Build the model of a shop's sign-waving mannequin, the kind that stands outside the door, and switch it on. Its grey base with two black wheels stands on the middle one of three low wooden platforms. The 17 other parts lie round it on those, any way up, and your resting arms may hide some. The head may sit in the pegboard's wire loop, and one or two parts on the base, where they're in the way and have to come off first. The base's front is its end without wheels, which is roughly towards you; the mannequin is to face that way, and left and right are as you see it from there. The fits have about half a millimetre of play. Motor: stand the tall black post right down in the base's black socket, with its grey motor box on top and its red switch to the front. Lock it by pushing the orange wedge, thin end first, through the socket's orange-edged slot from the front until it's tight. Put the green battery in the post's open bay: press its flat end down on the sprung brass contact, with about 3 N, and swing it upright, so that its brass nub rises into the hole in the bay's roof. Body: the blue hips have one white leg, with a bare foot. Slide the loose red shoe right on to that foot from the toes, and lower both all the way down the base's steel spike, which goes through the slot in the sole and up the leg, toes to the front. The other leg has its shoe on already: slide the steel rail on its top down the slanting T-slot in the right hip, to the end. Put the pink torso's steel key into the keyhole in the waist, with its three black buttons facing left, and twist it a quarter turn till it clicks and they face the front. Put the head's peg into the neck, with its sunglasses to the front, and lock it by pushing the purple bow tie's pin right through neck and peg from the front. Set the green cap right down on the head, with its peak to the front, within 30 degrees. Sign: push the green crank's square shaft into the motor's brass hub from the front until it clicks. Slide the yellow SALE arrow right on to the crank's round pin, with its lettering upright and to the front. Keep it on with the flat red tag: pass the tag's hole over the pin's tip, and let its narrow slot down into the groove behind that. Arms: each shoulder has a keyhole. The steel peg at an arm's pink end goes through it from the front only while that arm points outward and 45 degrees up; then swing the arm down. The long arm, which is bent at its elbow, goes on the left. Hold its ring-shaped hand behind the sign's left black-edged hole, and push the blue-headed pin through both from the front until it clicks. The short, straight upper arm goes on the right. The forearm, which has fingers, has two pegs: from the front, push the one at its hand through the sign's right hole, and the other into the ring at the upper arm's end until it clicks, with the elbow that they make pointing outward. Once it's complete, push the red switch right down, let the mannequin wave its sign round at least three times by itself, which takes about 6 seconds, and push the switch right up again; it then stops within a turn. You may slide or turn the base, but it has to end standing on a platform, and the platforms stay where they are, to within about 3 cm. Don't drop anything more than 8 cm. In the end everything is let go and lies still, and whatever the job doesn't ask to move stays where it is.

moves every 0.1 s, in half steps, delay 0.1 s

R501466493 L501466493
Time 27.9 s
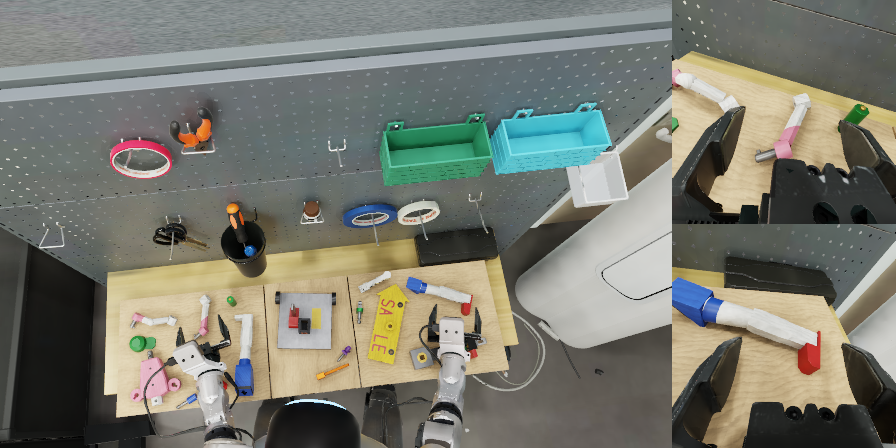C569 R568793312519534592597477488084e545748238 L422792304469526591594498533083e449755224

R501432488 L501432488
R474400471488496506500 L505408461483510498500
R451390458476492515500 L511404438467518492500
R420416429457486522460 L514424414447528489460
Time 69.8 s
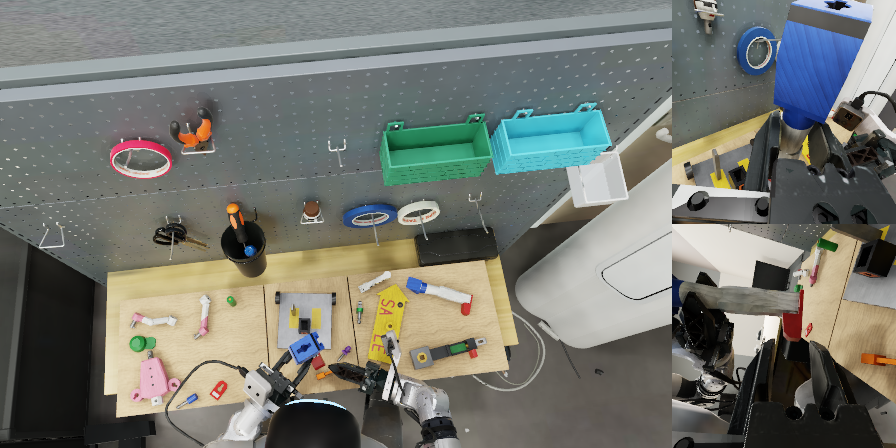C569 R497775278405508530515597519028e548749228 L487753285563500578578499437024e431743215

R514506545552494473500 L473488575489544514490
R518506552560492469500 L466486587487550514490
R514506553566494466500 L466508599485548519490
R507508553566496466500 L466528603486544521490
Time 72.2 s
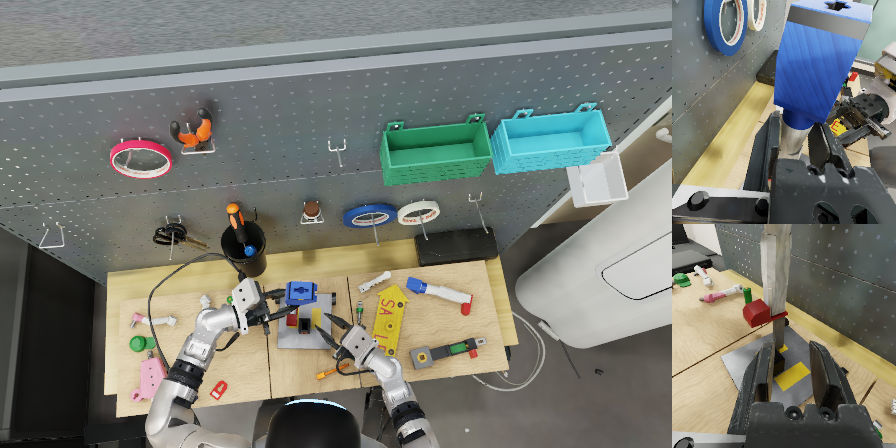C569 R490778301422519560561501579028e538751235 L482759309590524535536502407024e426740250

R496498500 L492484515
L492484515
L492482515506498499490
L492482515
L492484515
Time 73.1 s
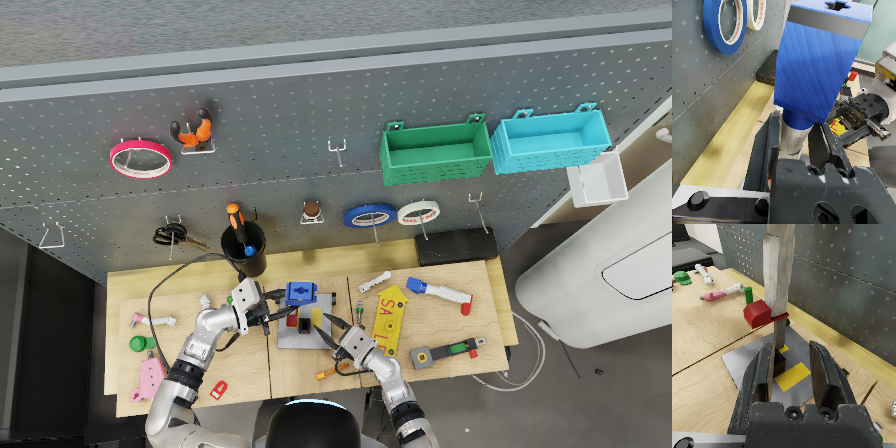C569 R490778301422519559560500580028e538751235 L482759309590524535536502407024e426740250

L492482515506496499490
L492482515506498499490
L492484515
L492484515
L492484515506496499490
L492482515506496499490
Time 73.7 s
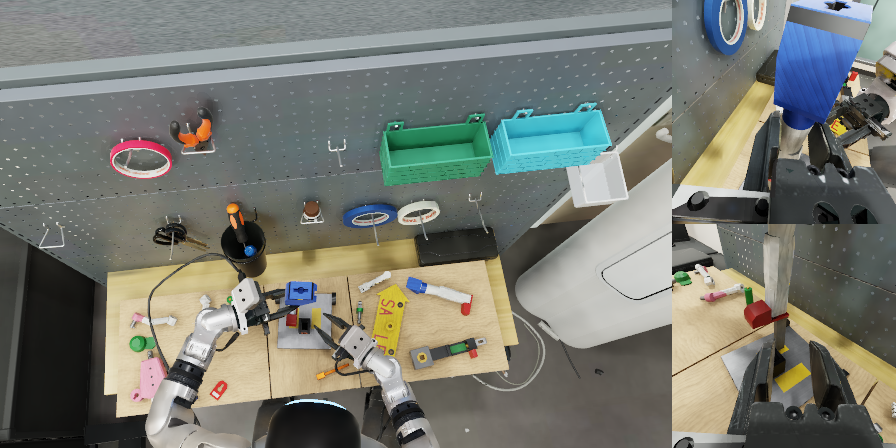C569 R490778301422519559560500580028e538751235 L481759310590524535536502407024e426740250

L492482515506496499490
L494482514
L492482515
L492484515
L491484514
L491484514
L491484514
L492484515
L492484515
L493486513
L493486513
L493492513
L493498513
L495504512504498498490
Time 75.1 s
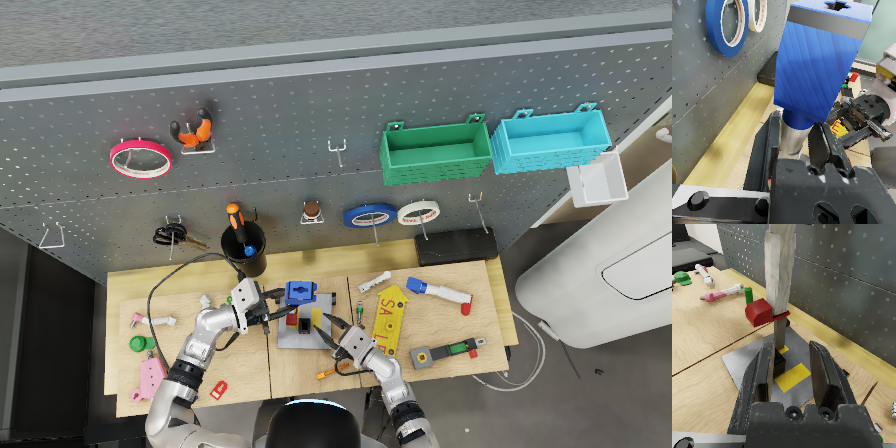C569 R490778301422519559560500580028e538751235 L481759310590523536537503407024e426741250

L497504511
L496500509
L496494509
L496494509
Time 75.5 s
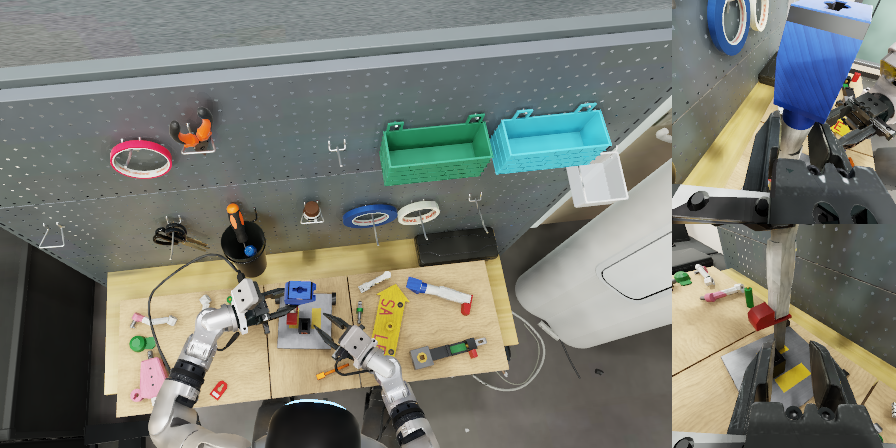C569 R490778301422519559560500580028e538751235 L481760310591522536537503407024e427741250

L496494509
L496494509
L496494509
L496494509
L497494508
L497494506
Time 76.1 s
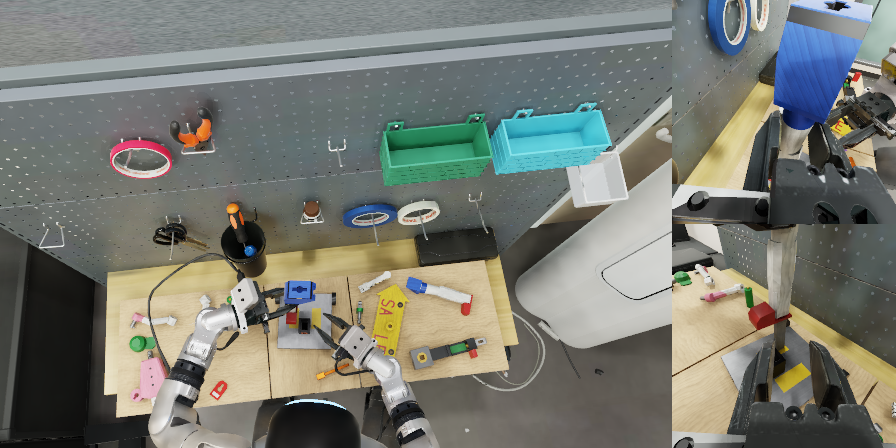C569 R490778301422519559560500580028e538751235 L481760311590523536537503407024e427741250

L497494506
L498494505
L498494505
L498494505
L498494505
L498494505
L498494505
L498494505
L497496504
hold
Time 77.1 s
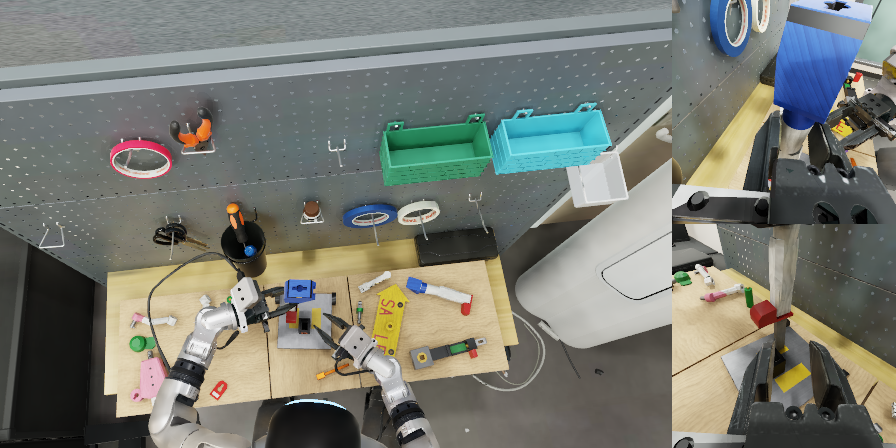C569 R490778301422519559560500580028e538751235 L481759311590522537537504407024e427741251

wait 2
L498506501
L498512501
L500516500
L502518499
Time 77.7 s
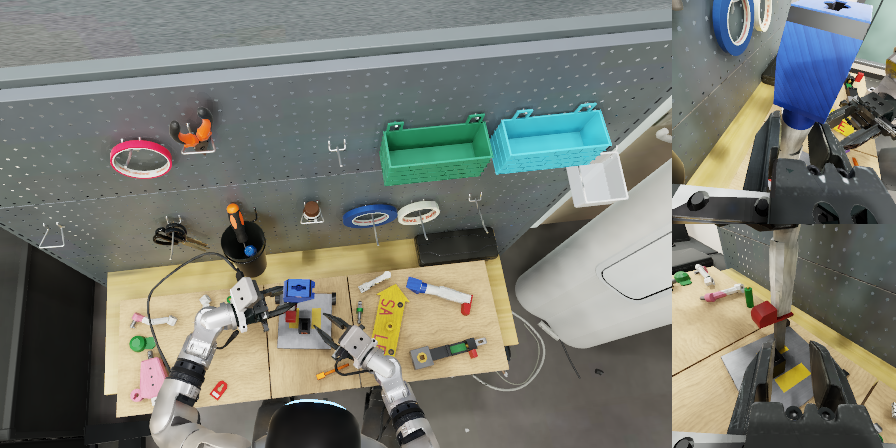C569 R490778301422519559560500580028e538751235 L480761312590522538538503407024e428742251

L504514498
L503508496
L502504499
hold
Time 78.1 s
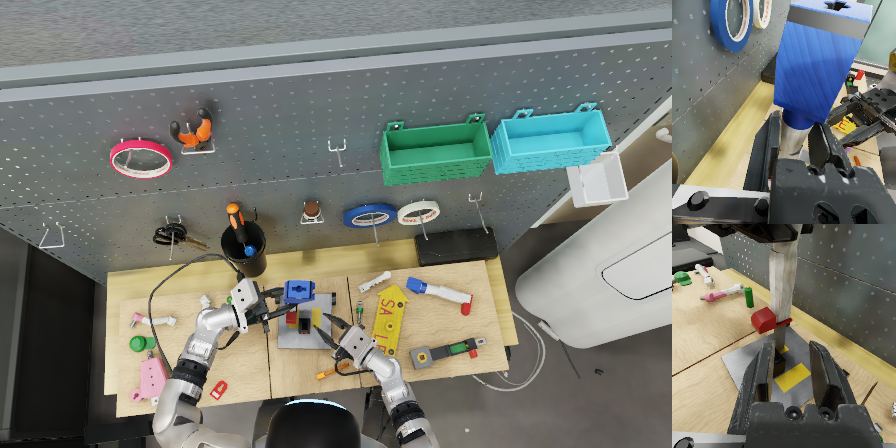C569 R490778301422519559560500580028e538751235 L481762311590522537537503407024e429742251

hold
L502514499
L502526499
L500534500
L500534500
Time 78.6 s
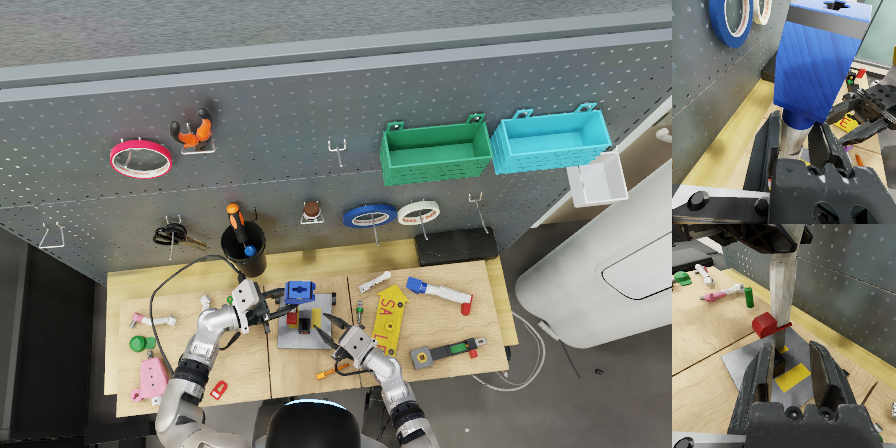C569 R490778301422519559560500580028e538751235 L481765311590522537537503407024e430743251

L499534498
L499536498
L500536500
L497542499
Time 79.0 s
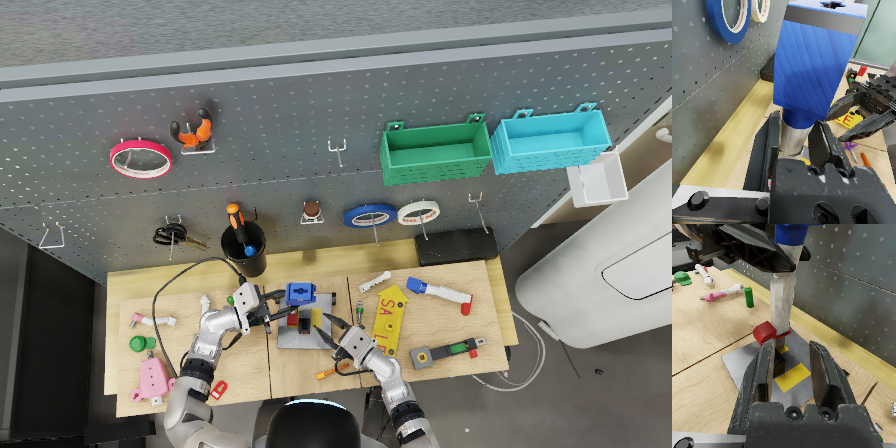C569 R490778301422519559560500580028e538751235 L481768312592517536536506407024e433745253

L496546497493496504490
L497542495491496505490
L496546493488496506490
L495552491484496508490
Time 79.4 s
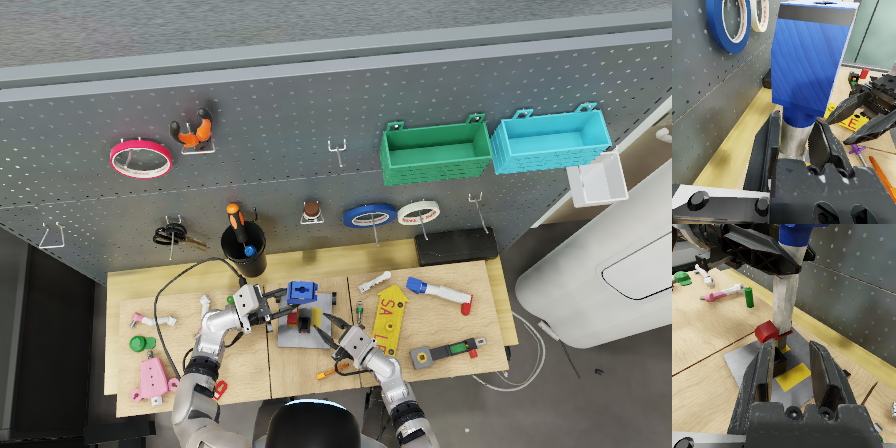C569 R490778301422519559560500580028e538751235 L482768312592513537536511407024e435746254

L495558491484496508490
L495562491482496509490
L494560489480496510490
L493560486477496512490
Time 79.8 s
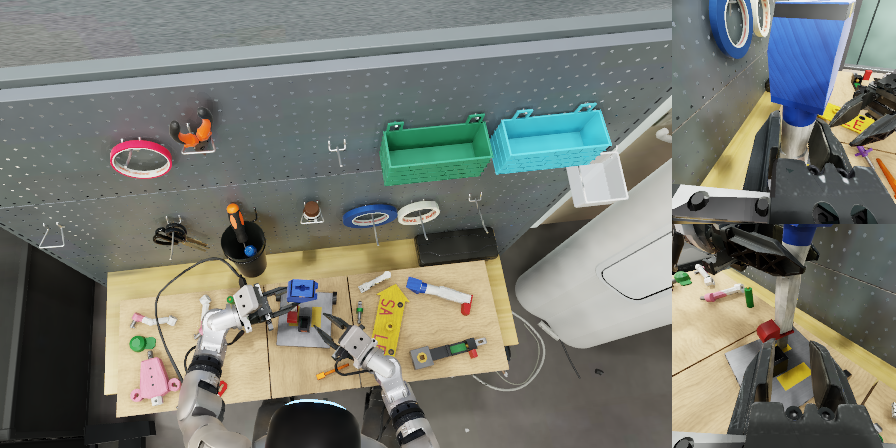C569 R490778301422519559560500580028e538751235 L482768314592511538536514408024e437746256

L494558483476496510490
L494556483476496510490
L494556483476496510490
L494556483476496510490
L494556483476496510490
L494556483476496510490
L494556483476496510490
L494556483476496510490
L494556483476496510490
L494556483476496510490
L494556483476496510490
L500500500500500500490
hold
L501506497
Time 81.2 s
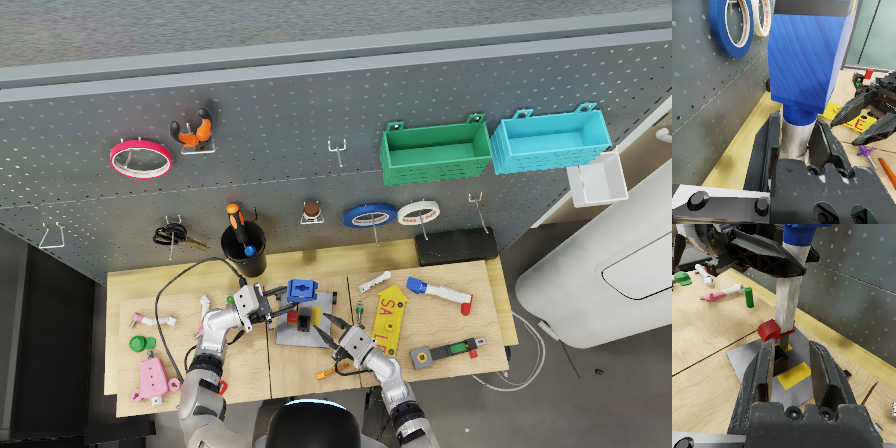C569 R490778301422519559560500580028e538751235 L482768314592511538536514408024e438746256

L499510498
L499512498495498503490
L496510497496500500490
L495506496498500496490
L495508496
L495510496
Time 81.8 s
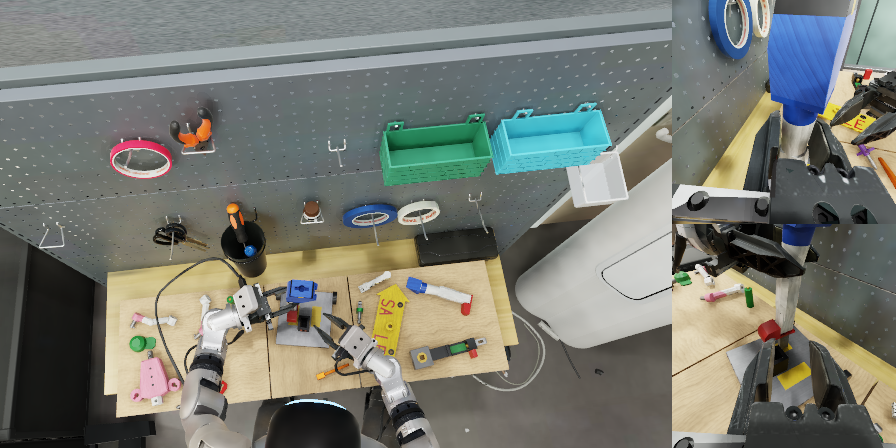C569 R490778301422519559560500580028e538751235 L481769314592510538536514408024e438746256

L498506496
L498504496
L499504498
L499504498
L498504496
L498504496
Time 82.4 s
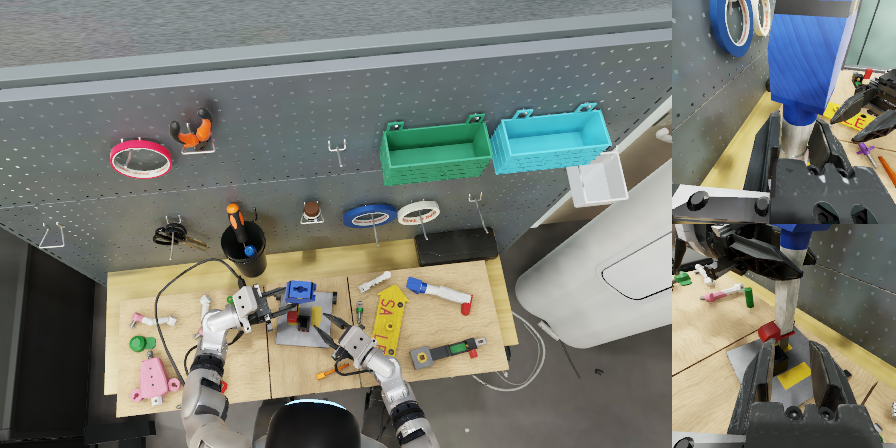C569 R490778301422519559560500580028e538751235 L481769313592510538536514408024e438746257

L499504498
L498504496
L498504496
L499504498
L499504498
L498510496
L498514496
L498520496
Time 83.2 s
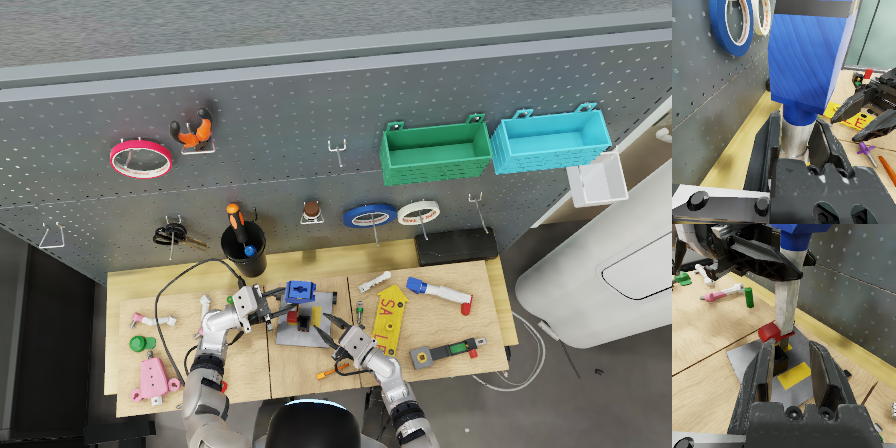C569 R490778301422519559560500580028e538751235 L481770313592510538536514408024e439746257

L498520496
L500522496
L500522496496500502490
L498526496
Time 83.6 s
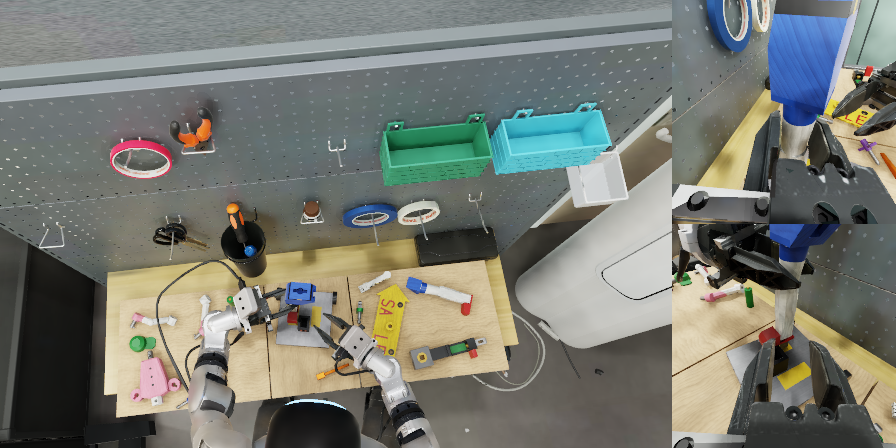C569 R490778301422519559560500580028e538751235 L481772313592510538537513408024e442746260

L500524496
L498526496
L499522494496496505490
L499518494496498505490
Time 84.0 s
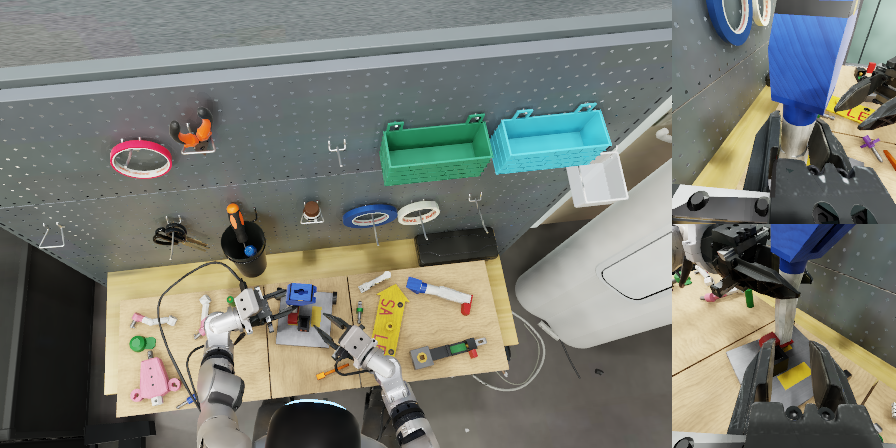C569 R490778301422519559560500580028e538751235 L481774313592510539537514408024e446745264

L499516494495500503490
L499512494495500503490
L499512494
L499512494495502503490
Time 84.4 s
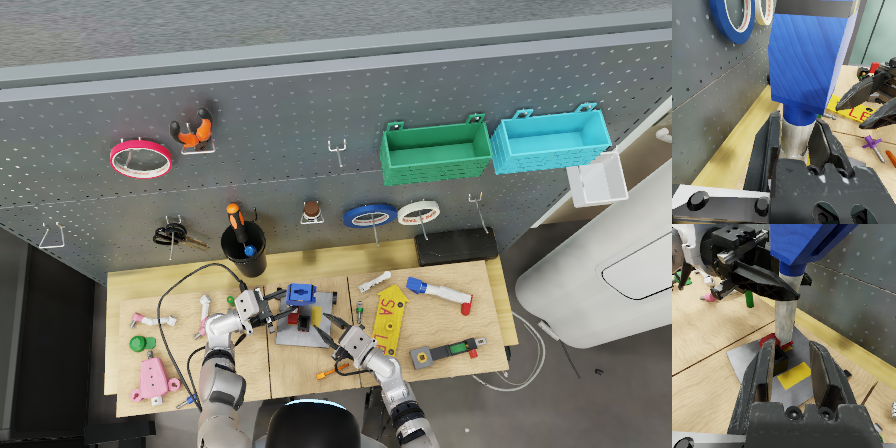C569 R490778301422519559560500580028e538751235 L481774313591510539538514409024e446745264

L499512494495502503490
L499512494495502503490
L500510496
L500510496
L500512496
L499512494
L499512494
L500510496
L499508494495504503490
L499506494495506503490
L499508494495506503490
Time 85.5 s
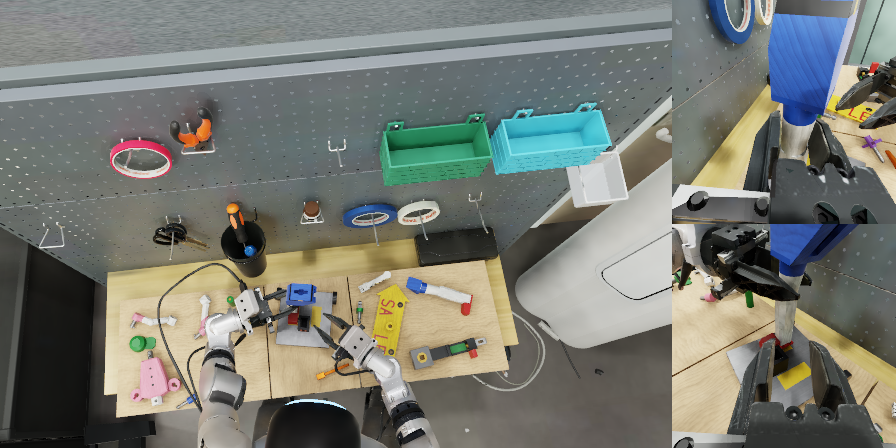C569 R490778301422519559560500580028e538751235 L481775313592510539538513408024e446745264

L499508494496504502490
L499508494
L500508496
L501508493497504504490
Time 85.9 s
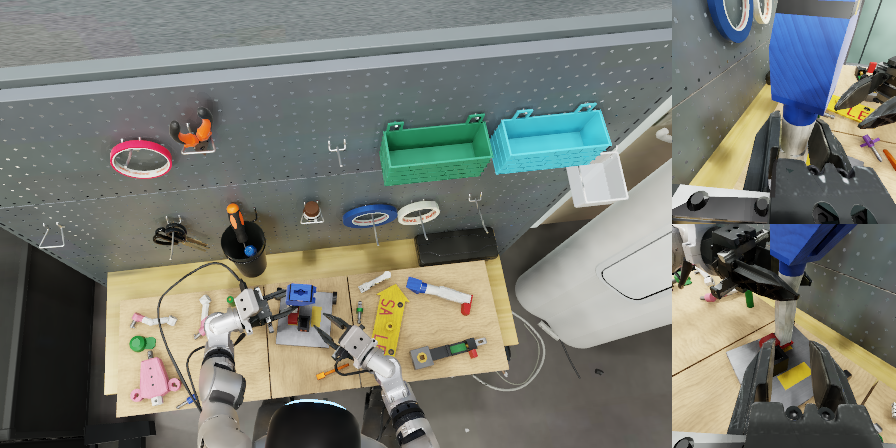C569 R490778301422519559560500580028e538751235 L481775313592510538537513408024e446744264

L502508495
L500508496
L500508496
L500508496
L500508496
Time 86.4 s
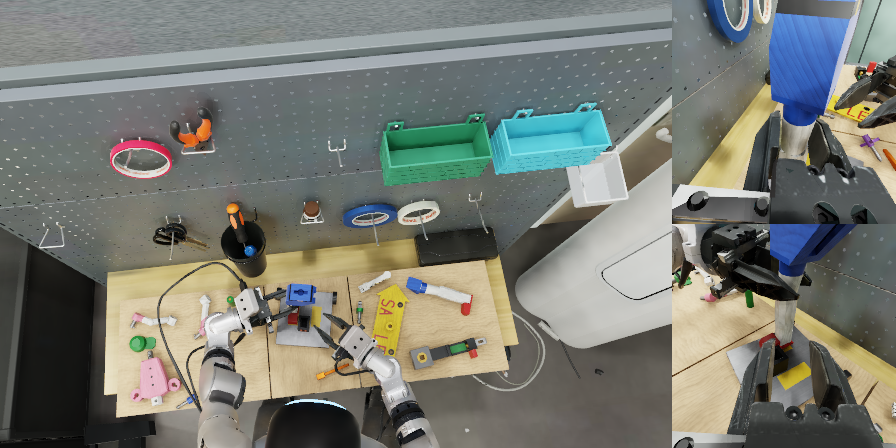C569 R490778301422519559560500580028e538751235 L481775313592511538537513408024e446744264

L500508496
L500508496
L500508496
L500512496
L498516496
L499518494496498505490
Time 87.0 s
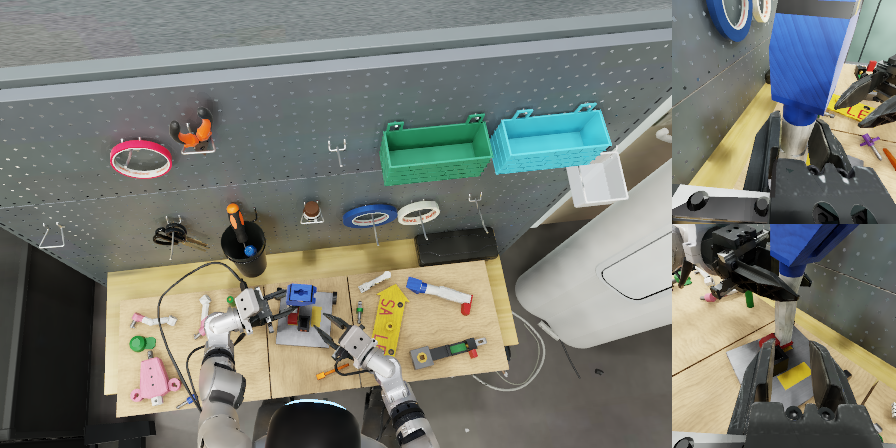C569 R490778301422519559560500580028e538751235 L481775313592512538536513408024e446744264

L499516494
L499512494
L499508494
L500508496
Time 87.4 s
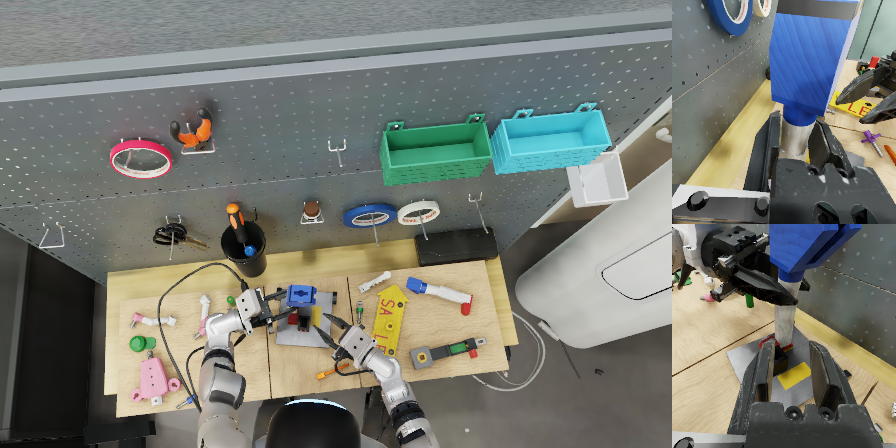C569 R490778301422519559560500580028e538751235 L481776313591513539537513408024e446744264

L499508494
L499508494
L500508496
L500508496
L500508496
L499506494
L500506496
L500506496
L500506496
L500506496
L500506496
L500506496
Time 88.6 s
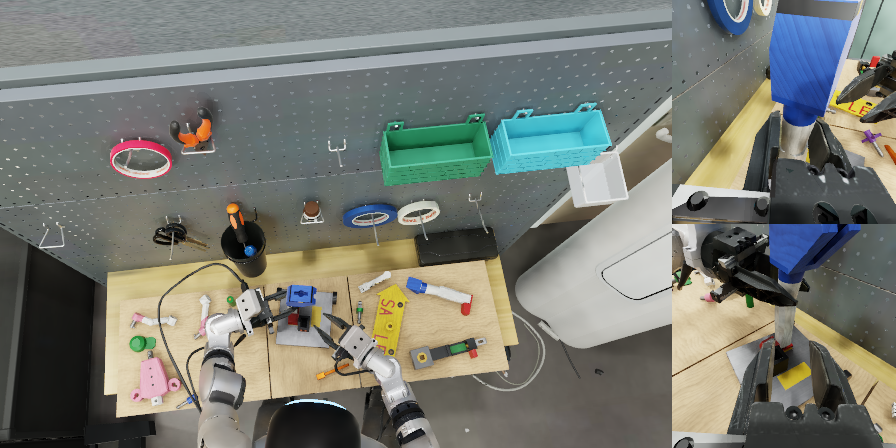C569 R490778301422519559560500580028e538751235 L481776313591513539537513408024e446745264

L500506496497500499514
L500506496497502499512
L500504496498502501510
hold
hold
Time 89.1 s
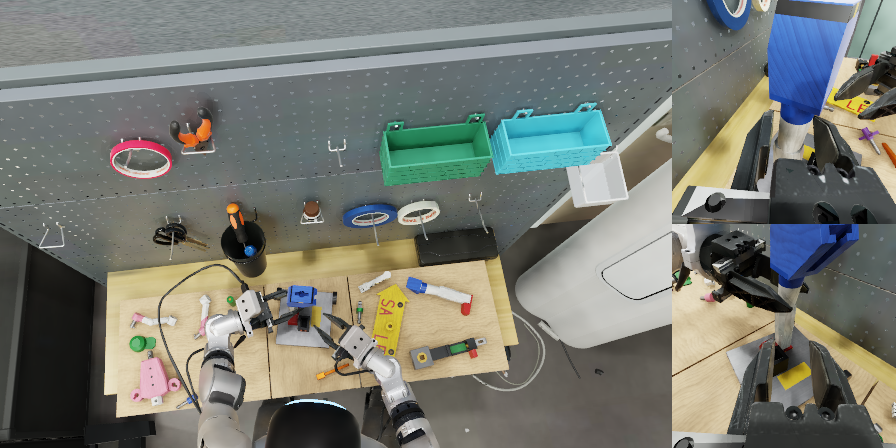C569 R490778301422519559560500580028e538751235 L481777312591515538537511408034e446745264

hold
L492496497
L483494493
L483494493
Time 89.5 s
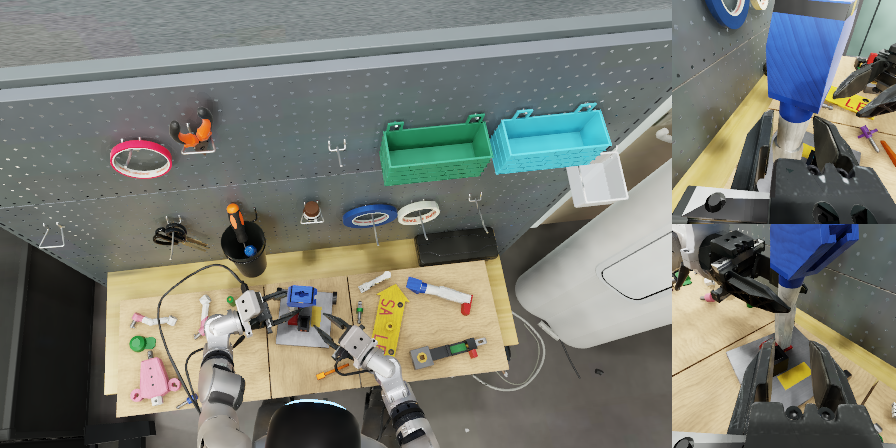C569 R490778301422519559560500580028e538751235 L480778311592516537535512407034e445745263

L486494494
L485492497
L485492497e477510473
L487490497
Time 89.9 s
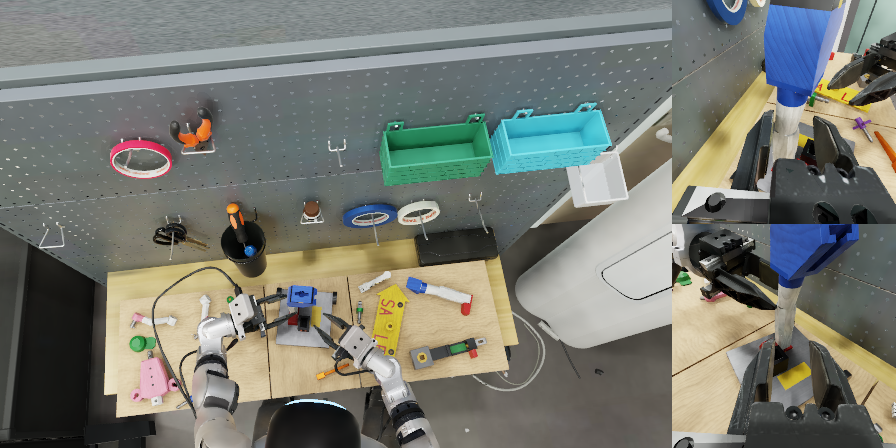C569 R490778301422519559560500580028e538751235 L477778310592516537535511407034e443746260

L488490499
L485492497
L490494498
L495496498
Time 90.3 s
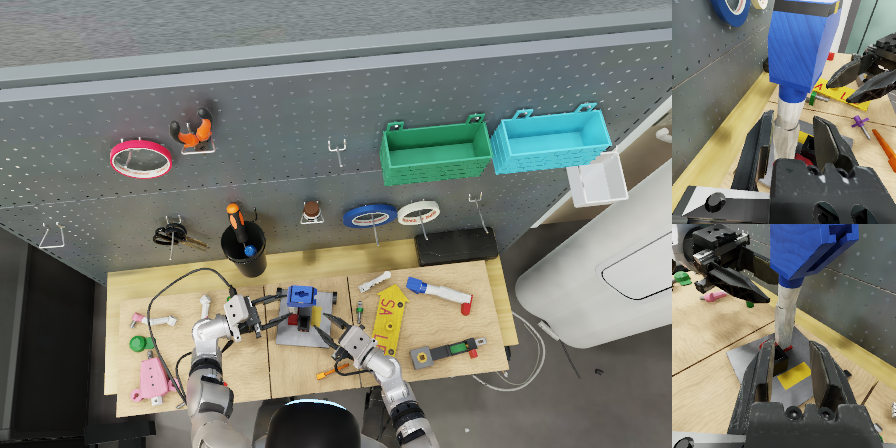C569 R490778301422519559560500580028e538751235 L475777309592516537535512407034e441746258

L499496503
L497496504
L497496504
L499496503
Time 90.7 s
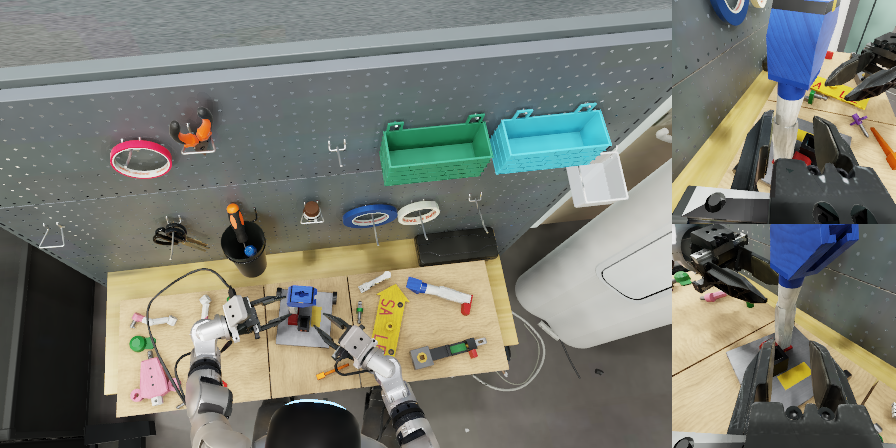C569 R490778301422519559560500580028e538751235 L475777309592516537535511407034e440746258

L499494503
L499494503
L499494503
L499496503
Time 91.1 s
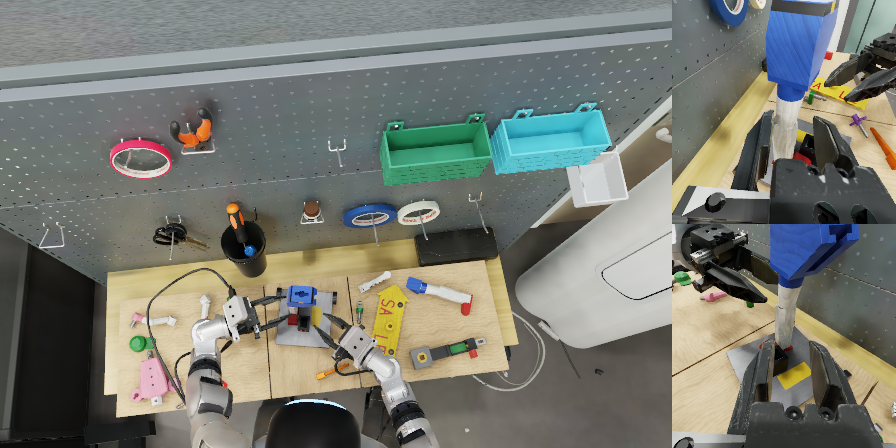C569 R490778301422519559560500580028e538751235 L475777309592516536535512407034e440746258

L497498504
L497498504
hold
L501494502
